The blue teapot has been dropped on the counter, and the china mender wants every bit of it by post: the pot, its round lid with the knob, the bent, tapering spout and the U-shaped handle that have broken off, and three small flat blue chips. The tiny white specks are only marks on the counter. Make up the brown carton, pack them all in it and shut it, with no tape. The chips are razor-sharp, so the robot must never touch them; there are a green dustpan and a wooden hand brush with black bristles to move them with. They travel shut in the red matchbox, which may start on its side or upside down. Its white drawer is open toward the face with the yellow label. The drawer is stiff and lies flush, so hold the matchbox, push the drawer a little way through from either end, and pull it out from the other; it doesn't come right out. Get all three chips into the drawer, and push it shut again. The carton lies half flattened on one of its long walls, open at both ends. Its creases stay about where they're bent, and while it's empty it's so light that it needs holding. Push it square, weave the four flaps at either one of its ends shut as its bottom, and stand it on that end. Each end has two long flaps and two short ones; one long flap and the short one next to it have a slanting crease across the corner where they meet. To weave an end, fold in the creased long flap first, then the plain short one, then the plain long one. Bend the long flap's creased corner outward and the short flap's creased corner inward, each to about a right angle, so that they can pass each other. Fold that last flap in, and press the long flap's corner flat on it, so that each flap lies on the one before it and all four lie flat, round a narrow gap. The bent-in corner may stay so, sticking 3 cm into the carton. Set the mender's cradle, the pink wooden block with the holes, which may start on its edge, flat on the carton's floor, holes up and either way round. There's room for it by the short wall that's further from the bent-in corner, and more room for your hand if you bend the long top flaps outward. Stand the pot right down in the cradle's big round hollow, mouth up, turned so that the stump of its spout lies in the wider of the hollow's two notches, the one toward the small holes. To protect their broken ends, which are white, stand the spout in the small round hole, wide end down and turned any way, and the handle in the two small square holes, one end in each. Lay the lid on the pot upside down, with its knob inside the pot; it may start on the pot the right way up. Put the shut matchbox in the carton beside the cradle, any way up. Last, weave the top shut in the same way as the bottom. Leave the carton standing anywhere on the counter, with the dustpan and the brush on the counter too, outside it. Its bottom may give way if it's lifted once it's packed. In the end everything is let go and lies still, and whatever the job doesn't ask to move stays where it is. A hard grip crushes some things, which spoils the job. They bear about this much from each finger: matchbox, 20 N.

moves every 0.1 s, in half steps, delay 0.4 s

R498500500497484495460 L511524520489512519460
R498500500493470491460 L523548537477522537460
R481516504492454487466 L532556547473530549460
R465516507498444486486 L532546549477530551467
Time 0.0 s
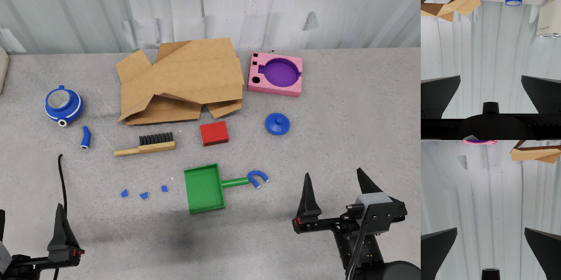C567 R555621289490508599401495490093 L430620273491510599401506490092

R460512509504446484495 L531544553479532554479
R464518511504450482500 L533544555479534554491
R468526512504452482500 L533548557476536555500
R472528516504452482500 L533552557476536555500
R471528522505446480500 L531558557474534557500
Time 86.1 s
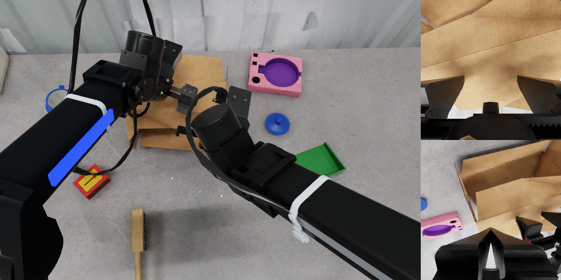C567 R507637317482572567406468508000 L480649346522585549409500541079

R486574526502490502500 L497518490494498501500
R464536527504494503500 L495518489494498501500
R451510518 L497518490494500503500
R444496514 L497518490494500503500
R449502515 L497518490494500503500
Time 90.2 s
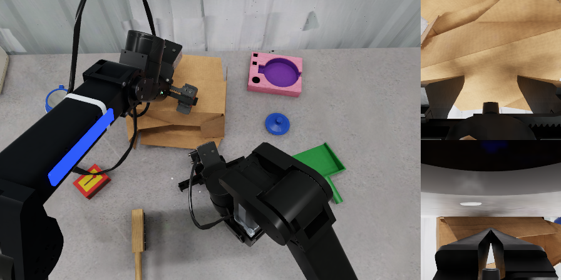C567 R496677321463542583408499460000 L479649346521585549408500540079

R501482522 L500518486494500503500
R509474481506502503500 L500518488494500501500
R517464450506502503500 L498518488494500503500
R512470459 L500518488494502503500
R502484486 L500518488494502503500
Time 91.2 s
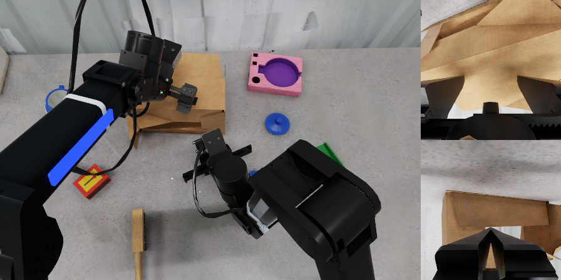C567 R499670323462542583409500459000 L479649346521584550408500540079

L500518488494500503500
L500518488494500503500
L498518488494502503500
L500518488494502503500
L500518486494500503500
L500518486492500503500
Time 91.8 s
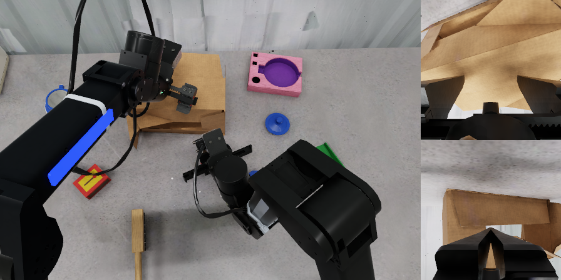C567 R499669323462541583409499459000 L479649346521584550408500540079

R500446500496500497540 L496488485492500503500
R500392500494500497540 L494460483494500503500
R495364507492500497540 L462454471500502500500
R493384509487500492540 L435446471513504494500
R478426525468500484537 L405448473526504487460
R466458540453498477522 L392450477536506485460
R464498543443498474507 L399464474543510484460
R466520544443498474500 L407478473547512484460
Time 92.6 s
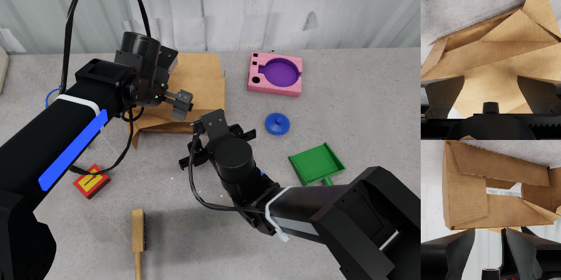C567 R498644326463542583409499459057 L472648338519589542408501540079

R471530536447500475500 L441516472551512485465
R473526533451500477500 L471546476553512485483
R476522527458498482500 L501564480553514485500
R481524524462498485500 L508564489554512487500
R488550514473500488500 L511516512544508492500
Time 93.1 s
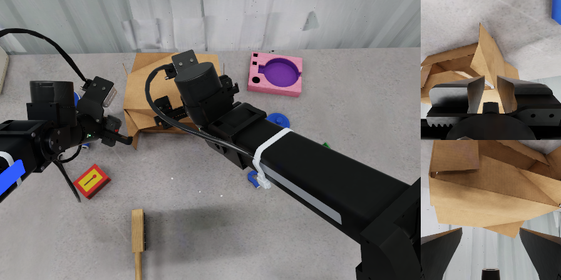C567 R488637339472572564408500460079 L446654323529578556409505541000

R493572507485500494500 L508466531535506497500
R498570502492500497500 L504442543528504500500
R497550504 L504454533520504501500
R496532497 L502460529516504500500
R500532488 L502460527516504500500
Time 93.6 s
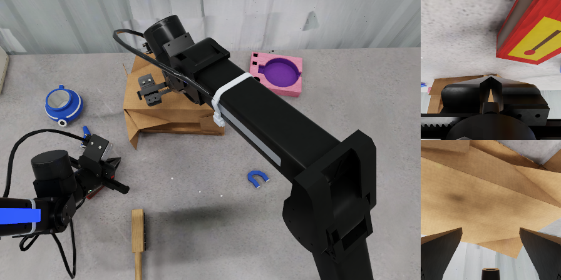C567 R483643346479586547408500460079 L446675313538565566411505546000

R502532484 L503470521514502500500
R502530486492498497500 L503484510508502501500
R504530486490498497500 L501490506
R504530486490498497500 L502496502
R504530486490498497500
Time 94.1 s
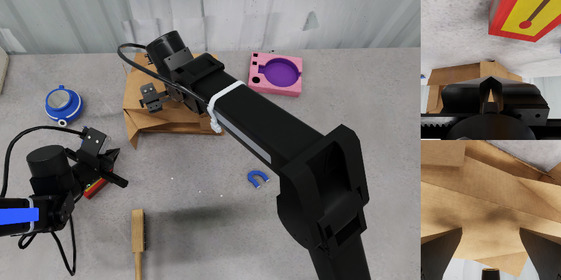C567 R482649346479585549408500460079 L446669317539558571412501547000

R504530486490498497500
R504528486490498497500
R504526488490498497500
R504526488490498497500
R504526486492498497500
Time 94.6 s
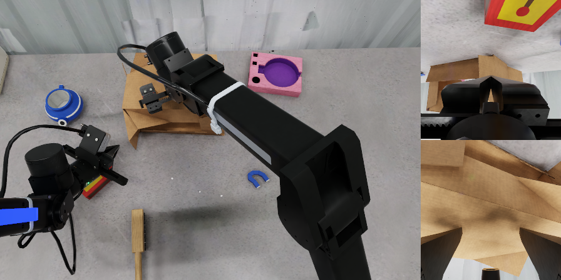C567 R482649346479584549408500460079 L446668318539557572412500548000

R504526486492498497500
R506526487490498497500
R506526487490500497500
R506526487490500497500
R506526487490500497500
R506526487490500497500
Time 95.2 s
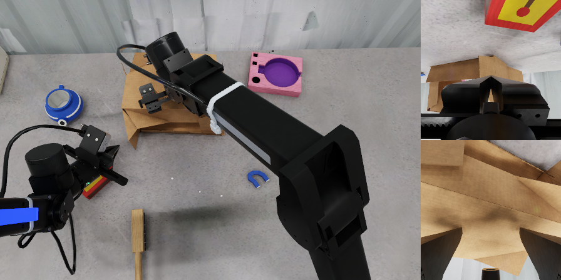C567 R481649346478584549408500460079 L446668318539557572412500548000

R506526487490500497500 L513516522
R506526487490500497500 L527534542
R512526487490500497500 L520528533
R520526487490500497500 L502512514
R526526487490500497500 L493500505
R530526488491500495500 L494500503
R530526488491500495500 L514502502
R524526489491502495500 L534502503
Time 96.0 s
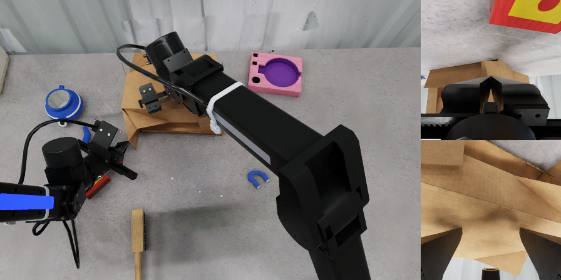C567 R481649346478584549408500460079 L451673323541558571413500550000

R520526489491502495500 L548502506507498495500
R518528488491502495500 L545502510513498492500
R518528488491502495500 L538500515524498485500
R518526488489502494500 L535496521533498480500
R518526488489502492500 L530494528539498477500
